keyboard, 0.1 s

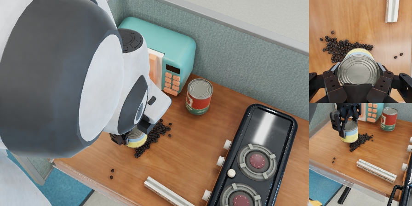R -52 780 411, 1 100 0, -57 0 -82, 64. Camera 851, 0 85 53, 100 0 0

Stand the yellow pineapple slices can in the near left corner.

> a15 s1 x40
